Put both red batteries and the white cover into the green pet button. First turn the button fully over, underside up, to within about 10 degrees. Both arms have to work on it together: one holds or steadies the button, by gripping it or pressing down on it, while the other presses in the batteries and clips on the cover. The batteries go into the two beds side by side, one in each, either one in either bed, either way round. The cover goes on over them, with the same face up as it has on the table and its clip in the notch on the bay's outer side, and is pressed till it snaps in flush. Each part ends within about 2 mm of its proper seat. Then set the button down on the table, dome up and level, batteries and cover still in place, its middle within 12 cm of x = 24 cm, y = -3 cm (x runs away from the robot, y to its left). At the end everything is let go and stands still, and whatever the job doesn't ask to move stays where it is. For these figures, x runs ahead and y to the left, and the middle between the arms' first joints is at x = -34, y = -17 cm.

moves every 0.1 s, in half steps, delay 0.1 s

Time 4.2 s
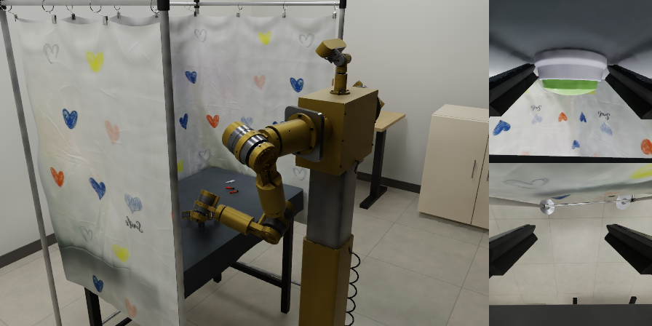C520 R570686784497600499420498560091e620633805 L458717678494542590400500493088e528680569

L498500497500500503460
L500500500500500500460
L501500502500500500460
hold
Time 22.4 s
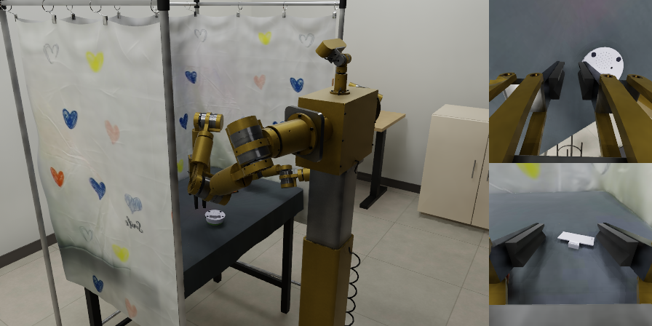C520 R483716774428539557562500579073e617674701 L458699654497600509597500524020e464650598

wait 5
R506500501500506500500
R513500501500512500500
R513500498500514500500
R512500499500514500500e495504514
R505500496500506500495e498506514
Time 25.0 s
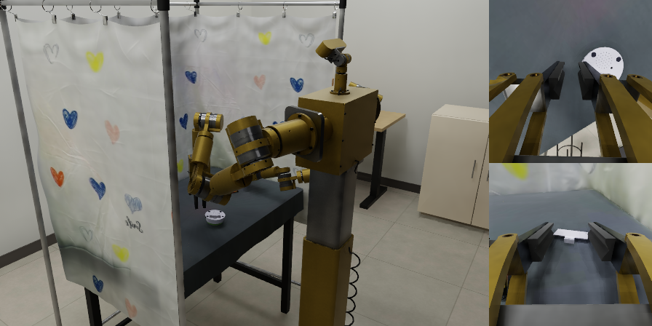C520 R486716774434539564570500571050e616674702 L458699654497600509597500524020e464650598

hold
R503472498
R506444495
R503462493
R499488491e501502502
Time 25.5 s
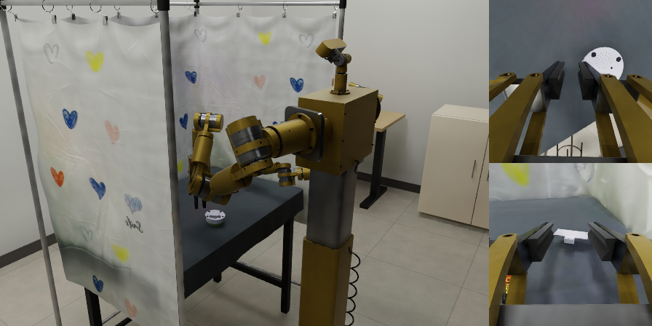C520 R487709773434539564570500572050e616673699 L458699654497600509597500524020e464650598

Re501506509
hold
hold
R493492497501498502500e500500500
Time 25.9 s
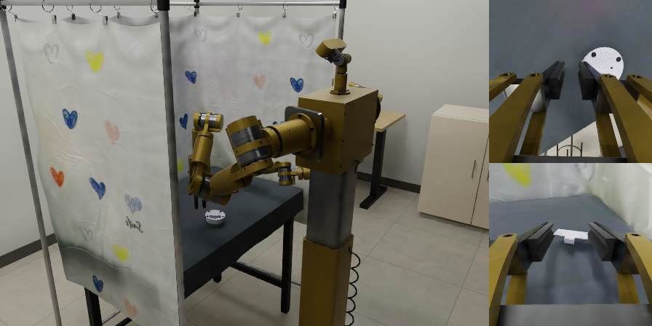C520 R487710773434540564570501572050e616673699 L458699654497600509597500524020e464650598

R474476484505492506500e499500498
R451454466508484511500e498498497
R432440443511476515500e496496495
R419434415510470517500e495496494
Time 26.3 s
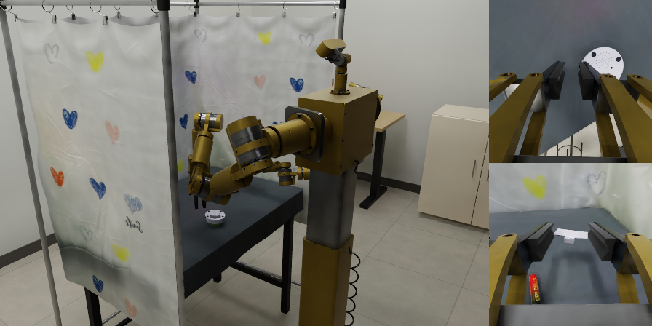C520 R479703768426532560563501577050e616673699 L458699654497600509597500524020e464650598

R415440386509462516500e497494492
R416452360508456511500e496494491
R428472342506452505500e496494491
R443498326504450499500e496494491
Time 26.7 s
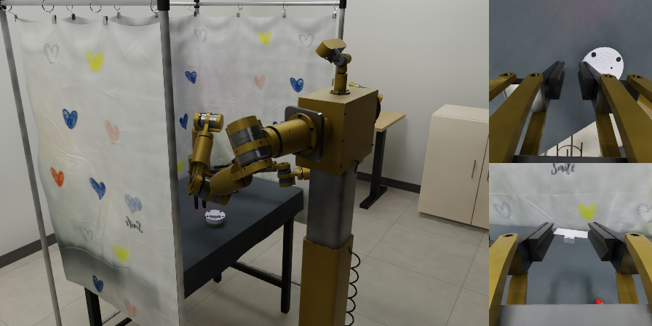C520 R462691742409520536537501593049e616672697 L458699654497600509597500524020e464650598

R462522320503450493500e497494490
R482546325501452487500e497494492
R506570340503456480500e498496494
R519572366500464480500e500496493
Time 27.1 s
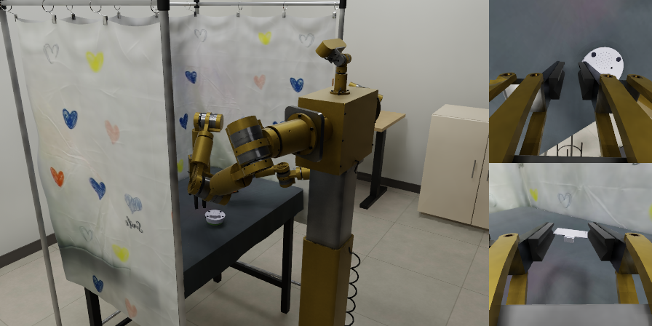C520 R455697705403526502502498600049e615671695 L458699654497600509597500524020e464650598

R527566394499470481500e498496494
R525552425498480484500e498496494
R518532460500490490500e499498496
R505510484e500500500
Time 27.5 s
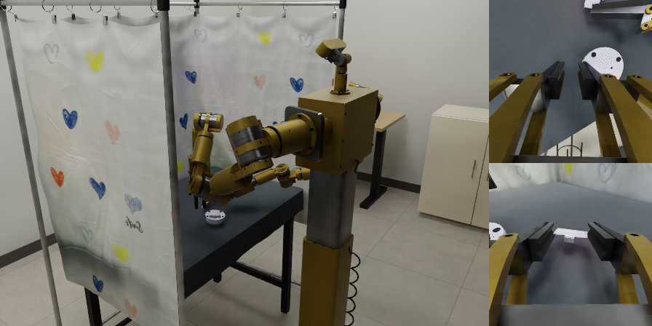C520 R459710685409538484483500599049e614670694 L458699654497600509597500524020e464650598

hold
hold
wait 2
R502508499500500500490
R503520500
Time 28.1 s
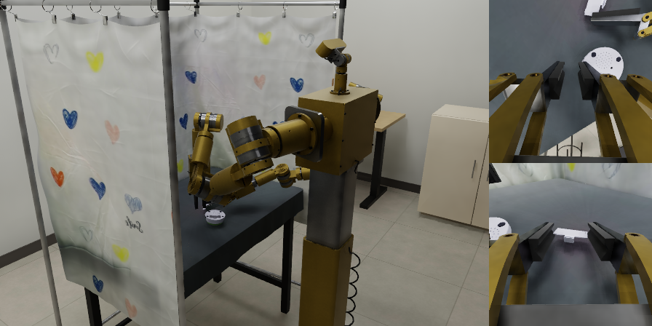C520 R460711684409539483482501598049e614670695 L458699654497600509597500524020e464650598

R503524500e504522536
R502524503e503524545
R502516506504498502516
R500506503503498500516
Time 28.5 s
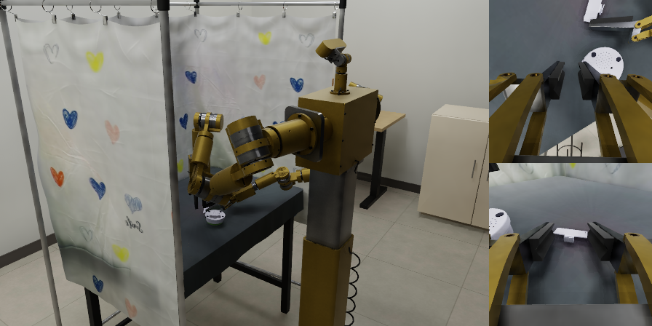C520 R461715683409539483482501598050e615673700 L458699654497600509597500524020e464650598

R500502503502500499514e499498496
hold
hold
hold
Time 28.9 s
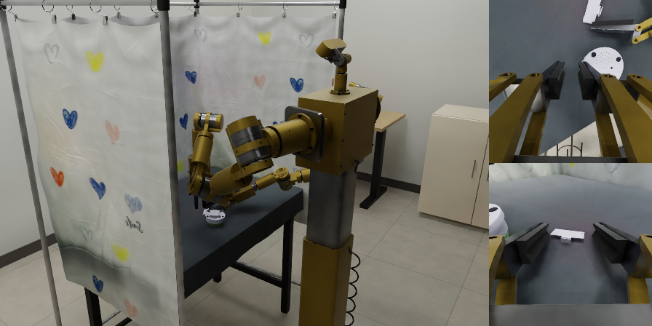C520 R460716684410539483482500598063e615674701 L458699654497600509597500524020e464650598

hold
R520486503
R537472507
R563474512
R581478516e579518497
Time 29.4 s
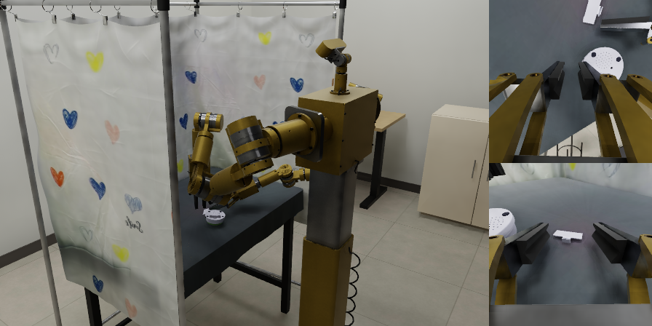C520 R467711685409539483481499598063e621674698 L458699654497600509597500524020e464650598

R554494510e554516510
R519506506
hold
hold
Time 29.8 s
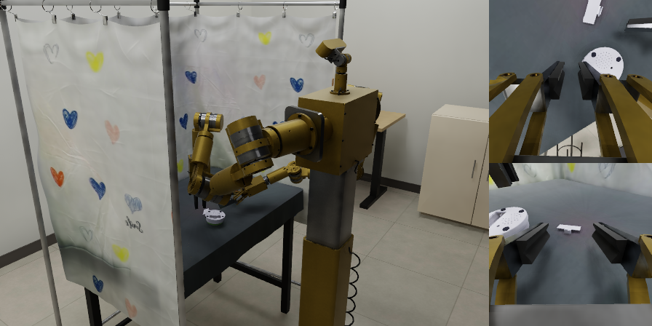C520 R474709687409539483482501598063e629675697 L458699654497600509597500524020e464650598

hold
R517494465500496503528
R531488431499492506528
R540490415499492506520
R540492415499492506505e538506502
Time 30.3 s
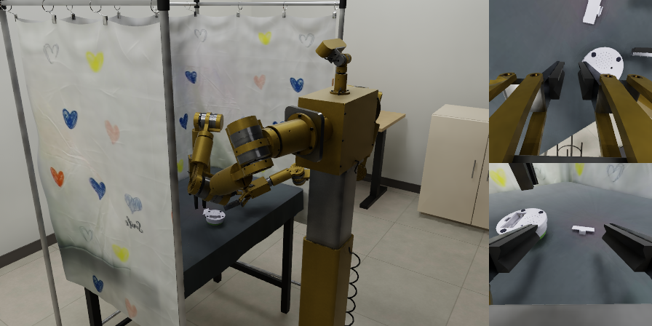C520 R478707676409536479478500598090e633676696 L458699654497600509597500524020e464650598

R540492412498492504500e535508507
R540492415499490506500
R524494448500494503500
R509502486
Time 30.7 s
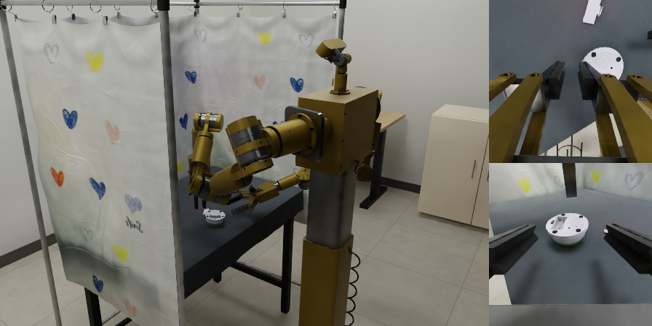C520 R485705659409532473472500596090e639676696 L458699654497600509597500524020e464650598

hold
hold
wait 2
R492504496e492502506
R469512485498500501500e467504512
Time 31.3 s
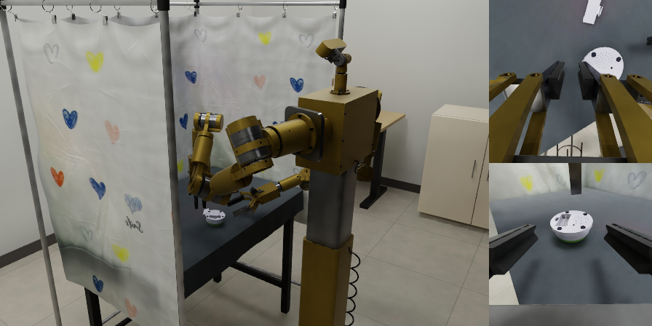C520 R485706660409533474473500596090e638676696 L458699654497600509597500524020e464650598

R445520478e438504517
R432524475e420502523
R428522483e416498524
R435518492e425494519
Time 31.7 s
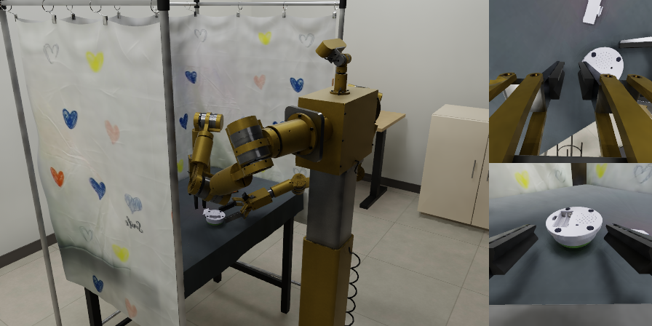C520 R475712656409533474473501596090e628677700 L458699654497600509597500524020e464650598

R454510498e449494512
R480502500e476496505
R494500499
hold
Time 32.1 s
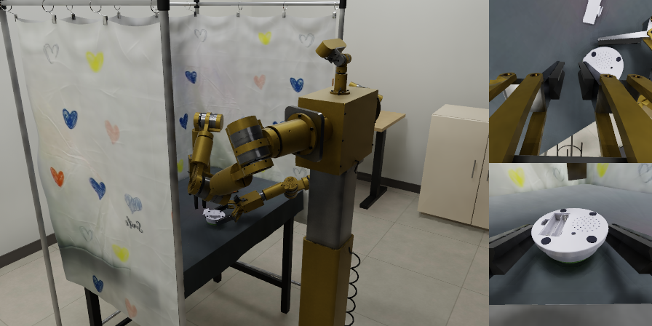C520 R468714655409533474473501596090e619676702 L458699654497600509597500524020e464650598

hold
hold
hold
R500500500502500499460
R500500500502500499460
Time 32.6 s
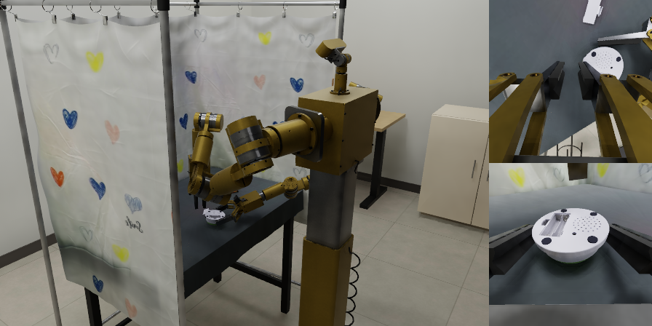C520 R468714655409533474473500596088e619676702 L458699654497600509597500524020e464650598

R500498500500500500460
R500500500500500500460
R501500502500500500460
R500500500
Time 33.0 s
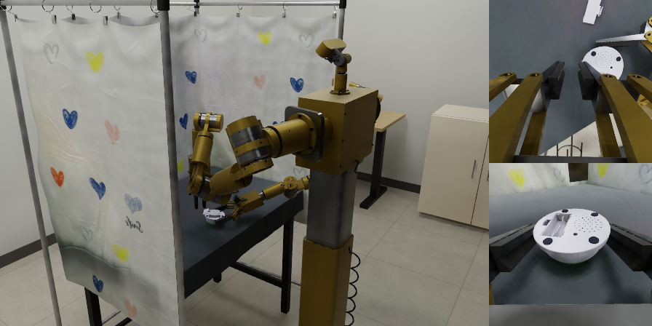C520 R468713655409533474473500596085e619676701 L458699654497600509597500524020e464650598

hold
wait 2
R500504500
R500510500
R500514500
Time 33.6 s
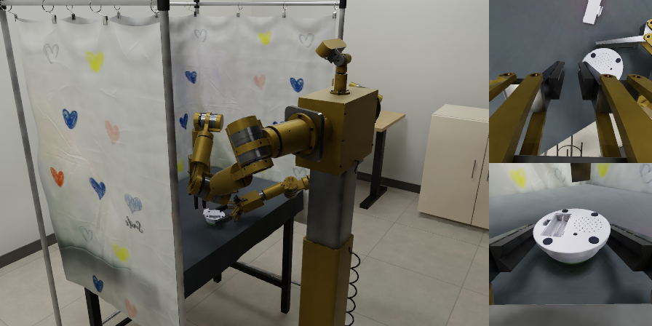C520 R468714654409532474473501596085e619676702 L458699654497600509597500524020e464650598

R498514501
R500508500
hold
hold
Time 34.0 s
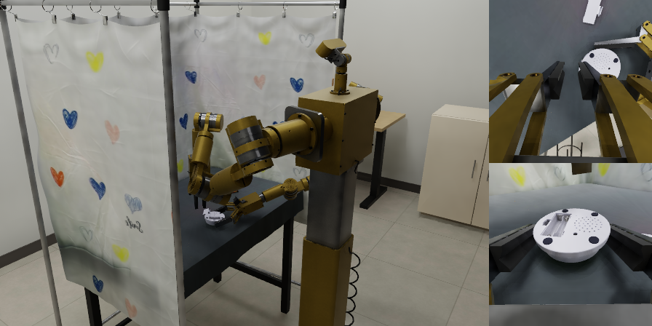C520 R468715654409532474473501596085e618676703 L458699654497600509597500524020e464650598

hold
L507502520504508499525
L514504537506514498525
L528508573511524495517
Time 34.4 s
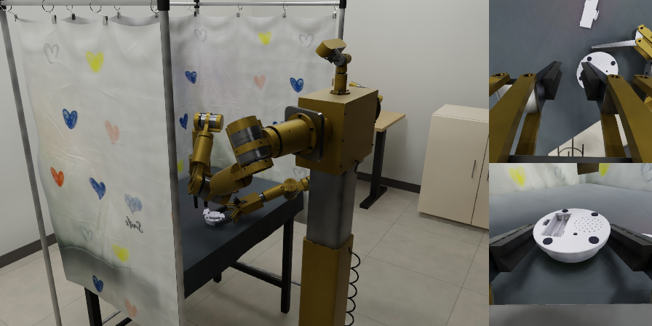C520 R468715654409532474473501596085e618676703 L459699657498599511598499521036e464650598

L540512610518534494500
L543512622521538495500
L547512624522538496500
L547512624524536500500
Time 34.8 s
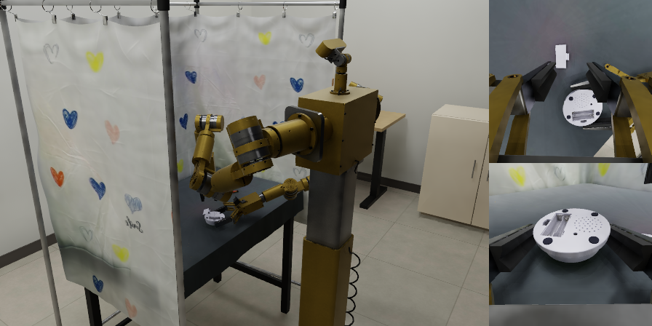C520 R468715654409532474473501596085e618676703 L468702684508596526599494491045e467647603

L549514622524536500500
L549514622527536500500
L549510622530534503500
L551512619529532506500e537494527
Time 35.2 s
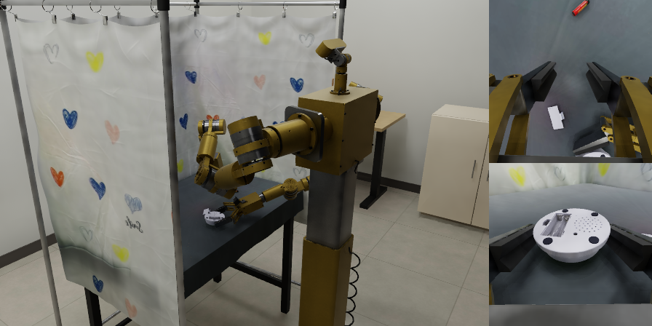C520 R468715654409532474473501596085e618676703 L477704707515590541594499467045e471645607

L552512616527530507500
L541510584521522505500
L527506552512514503500
L512502523506506501500
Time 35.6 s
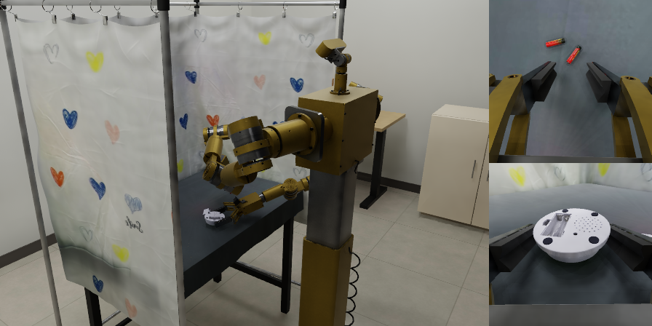C520 R468715654409532474473501596085e618676703 L486707729521582554586511450045e477643613

L505500506
hold
hold
L504520512506498498500
L506538525511496495500
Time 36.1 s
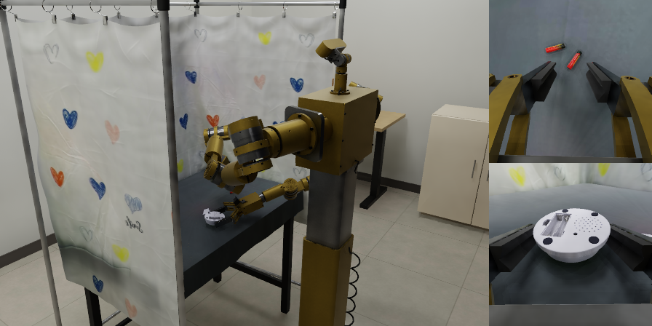C520 R468715654409532474473501596085e618676703 L486707731521581555585512449045e478643613

L510550520508496494500
L510546520506496495500
L510534517
L509526513e501488509
